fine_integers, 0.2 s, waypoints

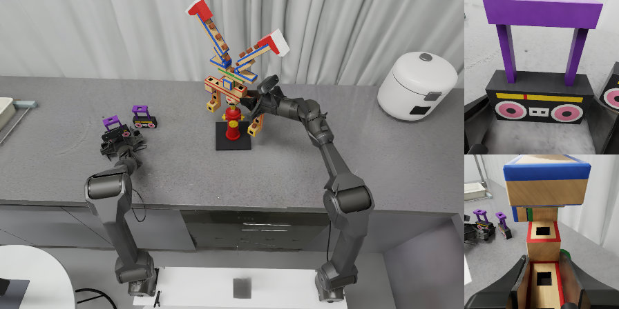R 489 -21 250, 56 78 -29, 81 -58 -1, 31. L 494 473 16, 79 50 -34, 52 -85 -3, 99. Camera -145 11 870, 55 1 -83, 3 -100 0
48902,-2081,24989,-19214,-9737,-14210,3111,49395,47278,1627,-22516,-6149,-15600,9881

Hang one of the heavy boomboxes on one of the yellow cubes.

48950,-2036,24456,-19395,-9821,-13966,0,49568,47434,2704,-22231,-6167,-15852,9869
